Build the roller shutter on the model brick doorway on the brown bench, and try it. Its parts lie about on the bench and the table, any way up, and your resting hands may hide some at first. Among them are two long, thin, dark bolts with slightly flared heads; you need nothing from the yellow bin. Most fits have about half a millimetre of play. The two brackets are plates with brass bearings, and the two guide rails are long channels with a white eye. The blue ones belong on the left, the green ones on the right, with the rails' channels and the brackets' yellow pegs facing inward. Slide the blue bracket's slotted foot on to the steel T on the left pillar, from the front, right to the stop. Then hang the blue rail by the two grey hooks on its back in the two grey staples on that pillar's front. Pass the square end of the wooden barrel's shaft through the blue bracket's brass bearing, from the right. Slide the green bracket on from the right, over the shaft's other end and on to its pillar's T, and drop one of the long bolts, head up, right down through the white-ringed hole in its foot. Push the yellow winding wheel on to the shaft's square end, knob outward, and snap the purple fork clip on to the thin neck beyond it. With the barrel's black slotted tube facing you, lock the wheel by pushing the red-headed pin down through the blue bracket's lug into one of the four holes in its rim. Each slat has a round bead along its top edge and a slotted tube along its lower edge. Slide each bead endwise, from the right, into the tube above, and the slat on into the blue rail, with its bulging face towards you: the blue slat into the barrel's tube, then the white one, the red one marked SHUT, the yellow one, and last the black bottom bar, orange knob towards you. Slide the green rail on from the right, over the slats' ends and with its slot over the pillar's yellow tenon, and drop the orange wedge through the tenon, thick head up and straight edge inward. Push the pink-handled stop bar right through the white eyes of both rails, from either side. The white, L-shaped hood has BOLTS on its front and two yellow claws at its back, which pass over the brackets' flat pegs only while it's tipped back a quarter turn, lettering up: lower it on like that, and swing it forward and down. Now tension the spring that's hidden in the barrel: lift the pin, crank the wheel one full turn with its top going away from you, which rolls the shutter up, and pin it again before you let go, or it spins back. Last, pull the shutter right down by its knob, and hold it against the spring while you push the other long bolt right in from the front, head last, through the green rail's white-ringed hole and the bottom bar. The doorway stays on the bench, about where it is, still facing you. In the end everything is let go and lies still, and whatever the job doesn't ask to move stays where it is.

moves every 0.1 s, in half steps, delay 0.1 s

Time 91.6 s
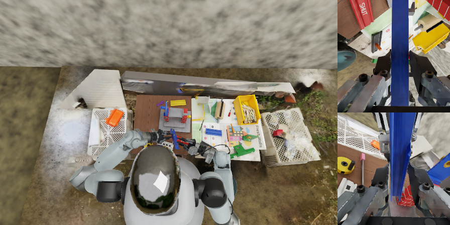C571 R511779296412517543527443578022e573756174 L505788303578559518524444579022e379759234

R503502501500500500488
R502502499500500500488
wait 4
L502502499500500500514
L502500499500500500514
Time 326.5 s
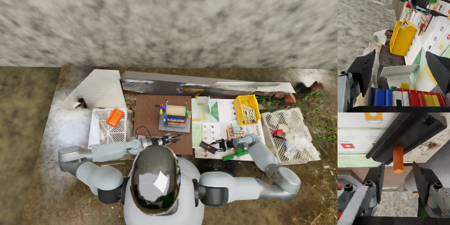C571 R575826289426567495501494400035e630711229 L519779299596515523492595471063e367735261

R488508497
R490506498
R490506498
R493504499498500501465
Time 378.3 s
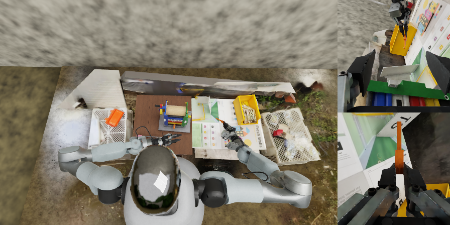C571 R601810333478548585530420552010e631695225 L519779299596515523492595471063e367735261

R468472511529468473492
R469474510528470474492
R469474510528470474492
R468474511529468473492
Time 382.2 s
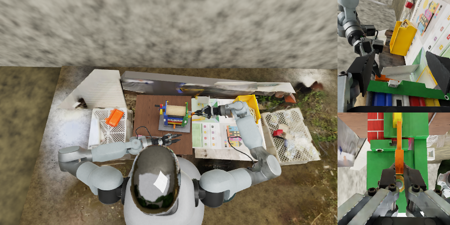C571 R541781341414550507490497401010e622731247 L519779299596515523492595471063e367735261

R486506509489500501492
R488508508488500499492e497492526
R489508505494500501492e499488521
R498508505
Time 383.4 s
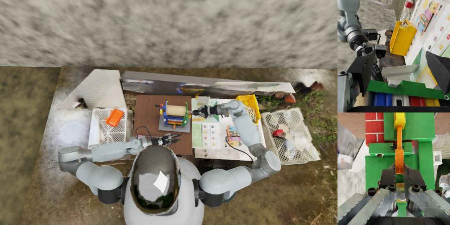C571 R536784342413550506491496400010e621729251 L519779299596515523492595471063e367735261

R500502496
hold
hold
hold
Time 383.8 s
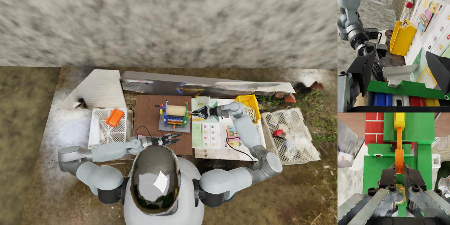C571 R536785342414550508491499400010e622728249 L519779299596515523492595471063e367735261

hold
R500510500
R498520501501500502492
R498528501
R498528501
R500518500
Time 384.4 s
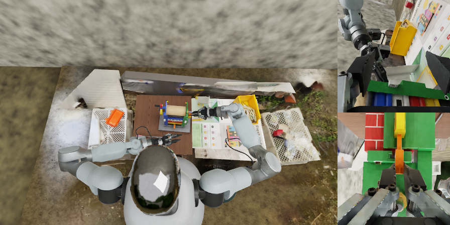C571 R536788342413549508491500400010e621729249 L519779299596515523492595471063e367735261

R498514501
R498516501
R500518500
R500512500
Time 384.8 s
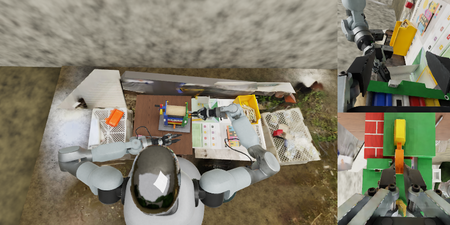C571 R536790342413549508491500400010e621730250 L519779299596515523492595471063e367735261

R500512500
R500514500
R500516500
R500514500
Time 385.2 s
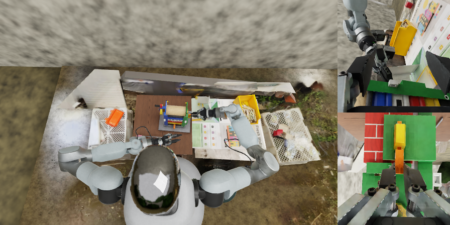C571 R535792342413549508491500400010e621731250 L519779299596515523492595471063e367735261

R502512499
R502508499
R500504500
R500504500
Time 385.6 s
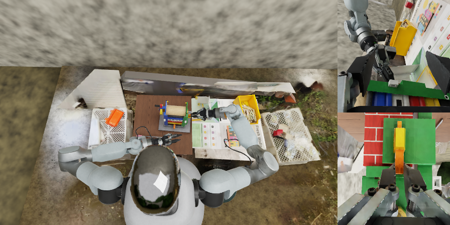C571 R535793342413549508491500400010e620732250 L519779299596515523492595471063e367735261

R501504502
R501504502
R500504500
R502504499
R502504499
R500504500
R500504500
R500504500
R502504499
R502504499500500500522
R500504500500500500522
R500504500500500500518
R500502500498500501507
hold
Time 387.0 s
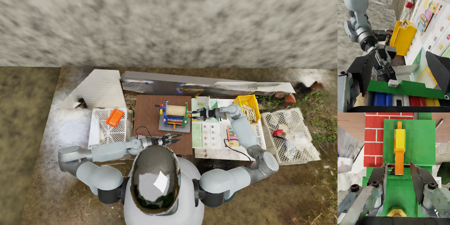C571 R536793342413549508491500400029e620732250 L519779299596515523492595471063e367735261

hold
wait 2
R504498500
R511494499
R522488499
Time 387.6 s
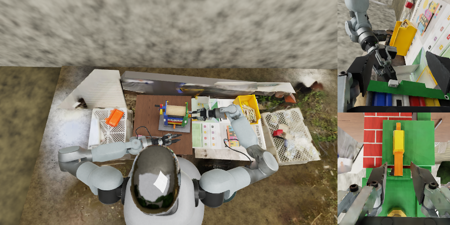C571 R536794341413548507491499400029e620732250 L519779299596515523492595471063e367735261

R531482501
R554470501
R570460498
R550474503
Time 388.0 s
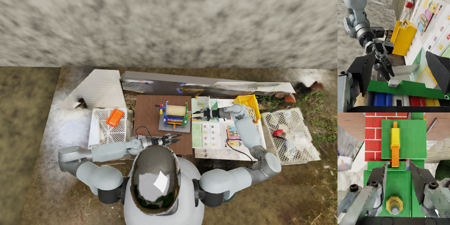C571 R543789340413548506492499400029e622729249 L519779299596515523492595471063e367735261

R518490505
hold
hold
L476514505490498502472
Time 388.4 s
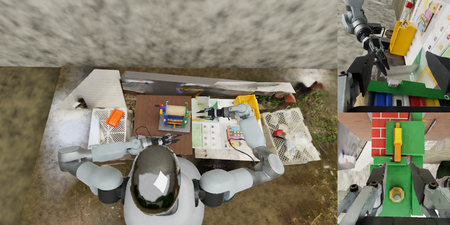C571 R548787341413549507491499400029e623727247 L519779299596515523492595471063e366735261

L451526508479496503472
L420542513470496507479
L405552518464494508493
L395556525465492510500
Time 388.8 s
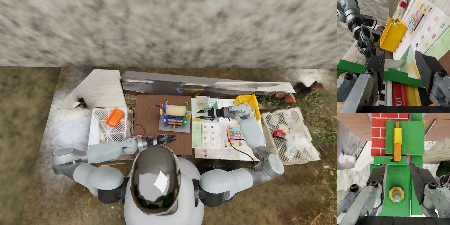C571 R548787341413549507491499400029e623727247 L508784301595521522491588454037e362729257

L397554522463494511500
L397554522462494509500
L396554522464494508500e484470475
L393558521463494511500e487476477
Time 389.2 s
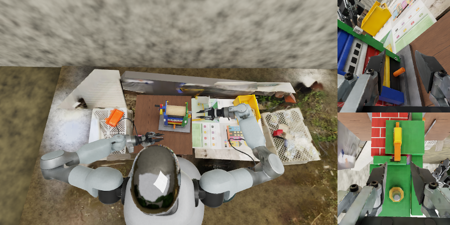C571 R547787341413548507491499400029e623727247 L487795304593532518489571431037e357719252

L394556523463492511500
L396556522463492511500
L394556523463492511500
L391556522464494508500
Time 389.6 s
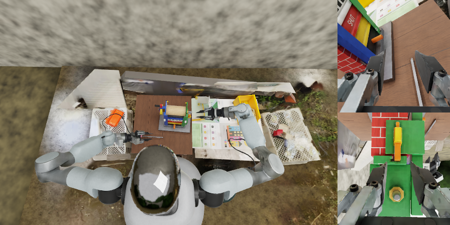C571 R547787341413548507491499400029e623727247 L467806308590542511488548413037e356715250

L389556523464494508500
L390558525463492511500
L392556524463492511500
L402552522468494511500e511532510
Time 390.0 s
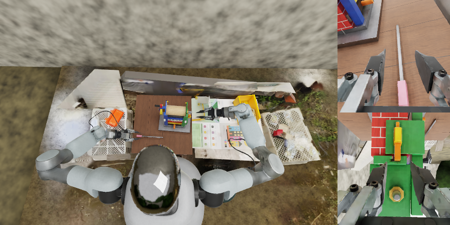C571 R548787341413548507491499400029e623727247 L446816311588548501490521403037e356716252

L413548521471494509500e513538509
L435534517478494506500
L450528512485496505500
L474512510493498503500
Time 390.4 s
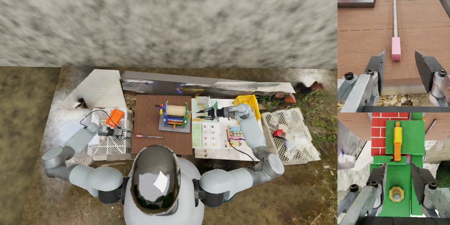C571 R547787341413548507491499400029e623727247 L431824314585552494492501400037e359721255

L492504506
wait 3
L498502501
L499502503
hold
hold
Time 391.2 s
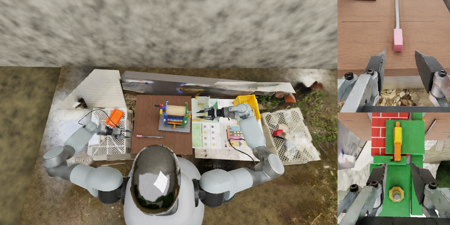C571 R548787341413548507491499400029e623727247 L429826315584553494493499400037e359722256

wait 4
L523512498
L540524497
L549524490
L539520488499500498500
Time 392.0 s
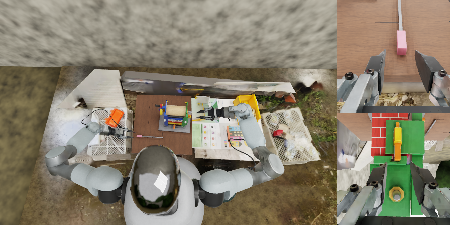C571 R548787341413548507491499400029e623727247 L432828316584553494493500400037e360724257

L529516491e505520491
L518510492e504518489
L516506497
L515506499
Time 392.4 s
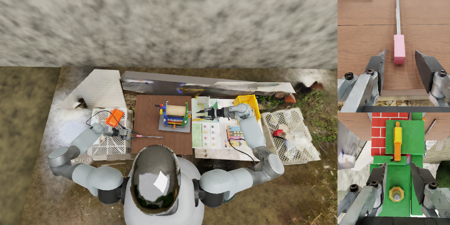C571 R548787341413548507491499400029e623727247 L438831314585553494493500400037e362728257

L516508497
L514508496
L514510496
L515510495
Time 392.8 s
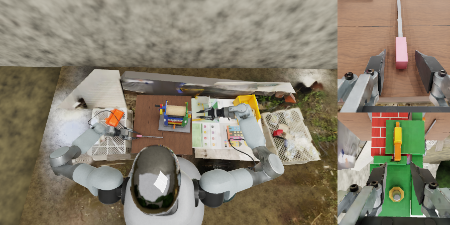C571 R548787341413548507491499400029e623727247 L441833315585553494493500400037e362729257

L513508494e504514489
L506504495500500500463e501512488
L504500498500500500463
L502500499500500500473
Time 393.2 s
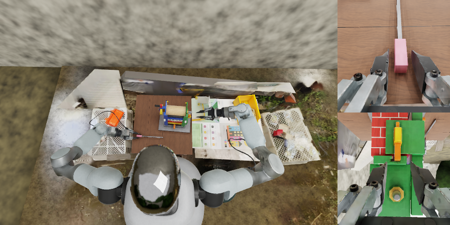C571 R548787341413548507491499400029e623727247 L443834314585553494493500400021e363731256

L502500499500500500487
L502500499500500500487
L502500499500500500487
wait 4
L500476500
L499452503
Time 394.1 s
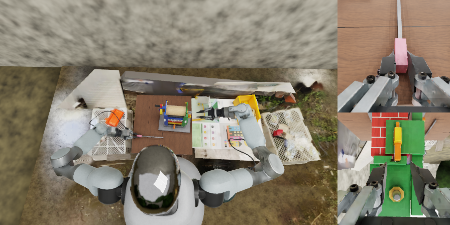C571 R548787341413548507491499400029e623727247 L443833314585553494493500400014e362730256

L495420518
L498402528
L495396546503502496490
L491400555e494484501
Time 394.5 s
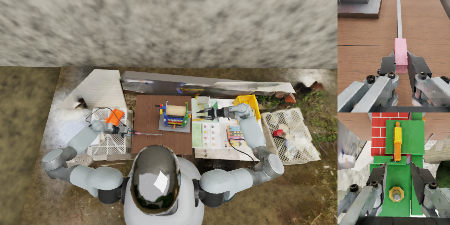C571 R548787341413548507491499400029e623727247 L442818317585553494493499400014e359723254

L487404566501502497490e499492507
L484404569
L483408572501500497490
L486406573
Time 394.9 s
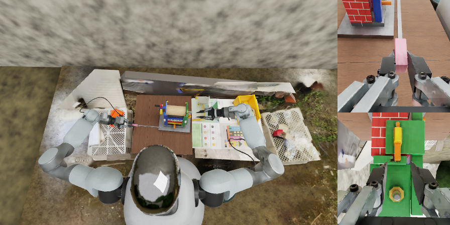C571 R548787341413548507491499400029e623727247 L439799329585551492491498400014e358720255

L504440547
L521466526502500499490
L525486506
L520486506
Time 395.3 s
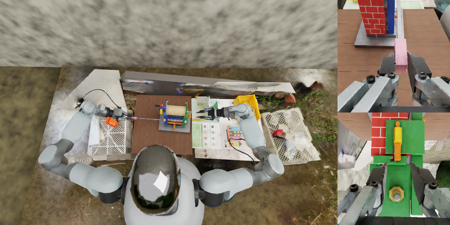C571 R548787341413548507491499400029e623727247 L440789337586551492492499400014e359719259

L508494503
L504496503
hold
hold
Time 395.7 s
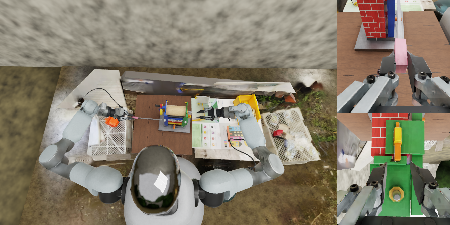C571 R548787341413548507491499400029e623727247 L442787338586551492491499400014e359720260

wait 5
L508502498498500501490
L518502496496502502490
L515502495
L514500496
L512502497
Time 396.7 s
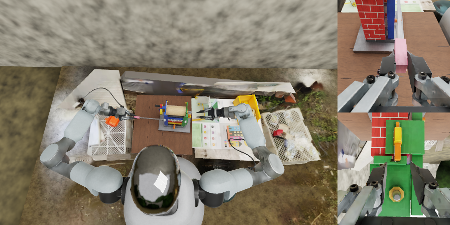C571 R548787341413548507491499400029e623727247 L445787338585551490490498400014e360720261

L510500498
L512500497
L512500497
L510500498
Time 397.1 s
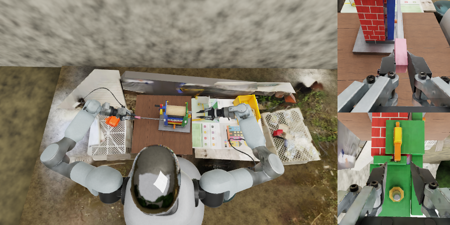C571 R548787341413548507491499400029e623727247 L447787337585551490490497400014e360720261

L512500497e498490505
L514500498e498490505
L510500498
hold
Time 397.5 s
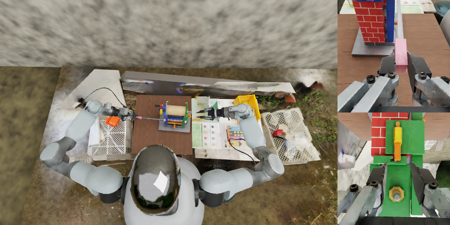C571 R548787341413548507491499400029e623727247 L449787337585551490490497401014e360719262

hold
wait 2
L510500498
L521500497
L527500496
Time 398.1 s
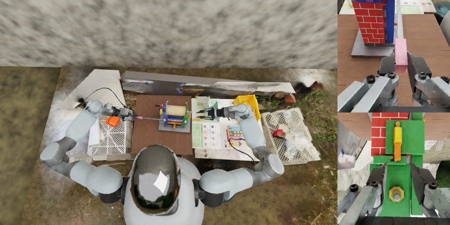C571 R548787341413548507491499400029e623727247 L451787337585551490490497400014e360719262

L529500495
L537500494
L543500493
L550500494
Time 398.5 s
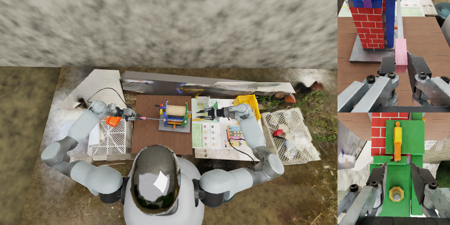C571 R548787341413548507491499400029e623727247 L456787336585552491491497400014e361720262

L550500494
L552500493
L552500493
L548498493
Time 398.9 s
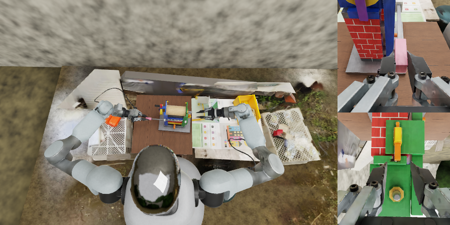C571 R548787341413548507491499400029e623727247 L467788335585551490490497400014e362722265

L540498495
L531498496
L519498498
L514498498
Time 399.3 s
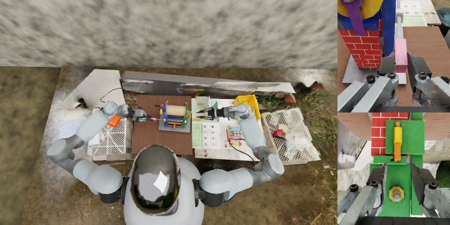C571 R548787341413548507491499400029e623727247 L474788334585551490490497401014e364724267

L516500497
L519500498
L516498497
L516498497
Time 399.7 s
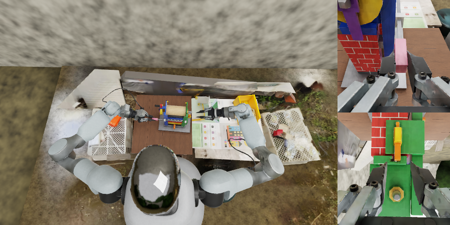C571 R548787341413548507491499400029e623727247 L477788334585551490490497401014e365725268

L516498497
L514498498
L506498499
hold
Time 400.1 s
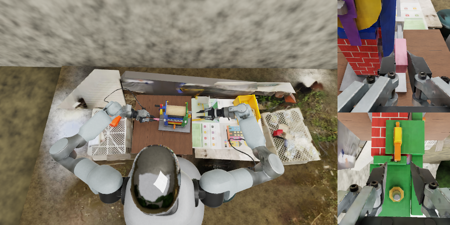C571 R548787341413548507491499400029e623727247 L479788334585551490490497400014e365726268

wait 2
L509500500
L517500499499500498490
L519500498
L514500498
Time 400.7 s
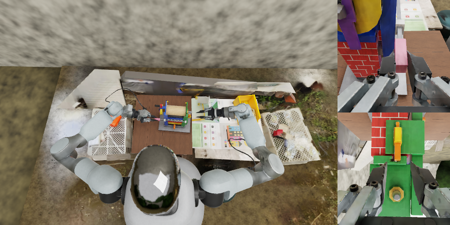C571 R548787341413548507491499400029e623727247 L481788334585551490490497401014e366726269

L514500498
L514500498
L516500497
L516500497
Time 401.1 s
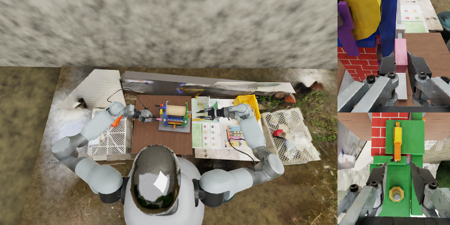C571 R548787341413548507491499400029e623727247 L484788334586551490490497401014e367727270

L514500498
L514500498
L514500498
L514500498
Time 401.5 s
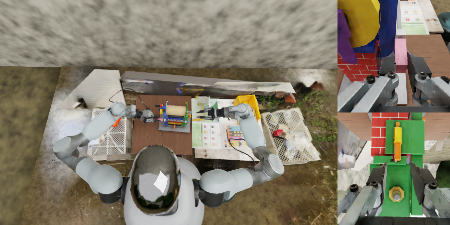C571 R548787341413548507491499400029e623727247 L487788333586551490490497401014e368728271

L508500498
hold
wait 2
L503500501500500500522
L503500501500500500522
